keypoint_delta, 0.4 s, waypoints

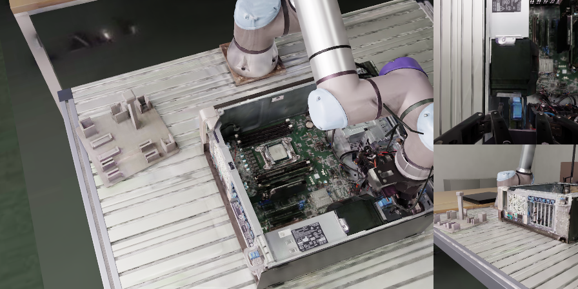R 373 1012 452, 0 100 0, -33 0 95, 41. Camera 1184, 0 86 51, 100 0 0

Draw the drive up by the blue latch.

R501476500487500539513500462
